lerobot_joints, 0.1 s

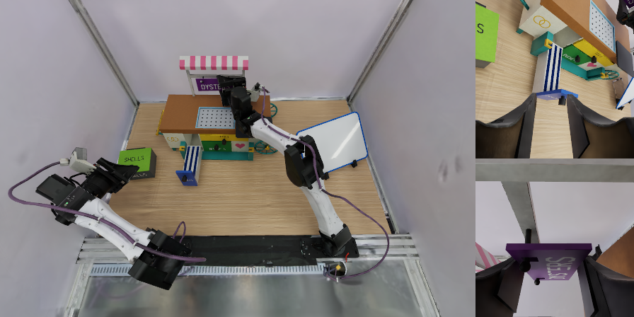R joints 37 139 119 19 23 89, 597 88 257, 97 23 -2, -1 -2 -100, 60. L joints 61 51 52 -53 65 5, 212 374 246, 92 -22 -34, 7 -74 67, 34. Camera -116 13 863, 51 2 -86, -1 -100 -2
{"right_j1.pos": 36.5, "right_j2.pos": 139.1, "right_j3.pos": 119.2, "right_j4.pos": 18.7, "right_j5.pos": 23.0, "right_j6.pos": 89.5, "right_grip.pos": 69, "left_j1.pos": 61.2, "left_j2.pos": 51.3, "left_j3.pos": 51.9, "left_j4.pos": -53.2, "left_j5.pos": 64.7, "left_j6.pos": 4.8, "left_grip.pos": 39}

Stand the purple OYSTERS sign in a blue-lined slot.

{"right_j1.pos": 36.4, "right_j2.pos": 139.4, "right_j3.pos": 119.4, "right_j4.pos": 19.2, "right_j5.pos": 22.8, "right_j6.pos": 89.4, "right_grip.pos": 22, "left_j1.pos": 61.2, "left_j2.pos": 51.3, "left_j3.pos": 51.9, "left_j4.pos": -53.2, "left_j5.pos": 64.7, "left_j6.pos": 4.8, "left_grip.pos": 39}
